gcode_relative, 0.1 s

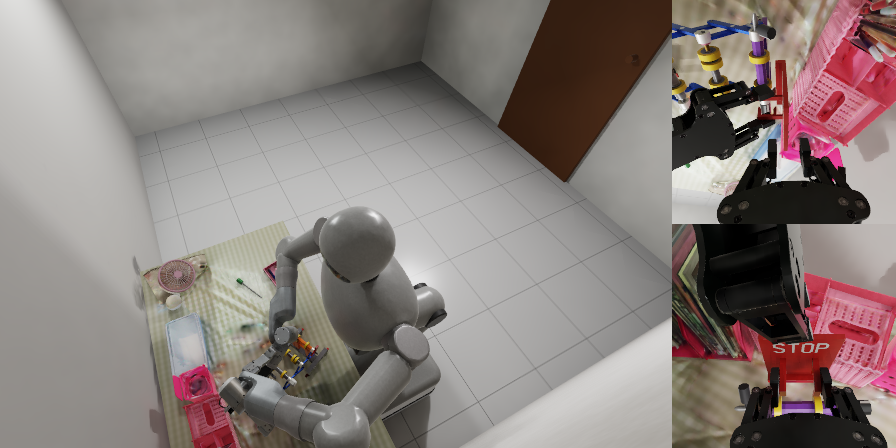R 471 47 225, 78 38 -50, 44 -90 0, 37. L 495 67 293, 11 -23 -97, 90 44 0, 21. Camera 327 463 1615, -26 -56 -79, -90 43 0

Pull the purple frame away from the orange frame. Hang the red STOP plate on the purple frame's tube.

T1 G91 G1 X0.0 Y0.0 Z0.0 A0.0 B0.0 C0.0 S0.0
T2 G91 G1 X0.0 Y-1.1 Z-7.8 A0.0 B0.2 C0.0 S21.0
